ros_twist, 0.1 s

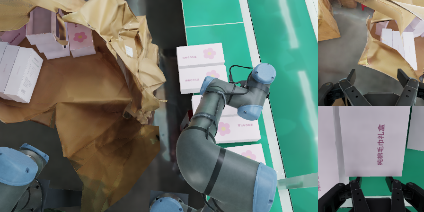R 491 -602 43, 0 0 -100, 99 17 0, 53. L 372 540 426, 48 3 -87, 3 -100 -2, 87. Camera 55 -333 1228, 31 9 -95, 10 -99 -6

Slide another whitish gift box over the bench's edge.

right_twist: {linear: {x: -0.014, y: 0.061, z: 0.002}, angular: {x: 0.00, y: 0.00, z: 0.00}}
right_gripper: {position: 0.053}
left_twist: {linear: {x: 0.000, y: 0.000, z: 0.000}, angular: {x: 0.00, y: 0.00, z: 0.00}}
left_gripper: {position: 0.087}
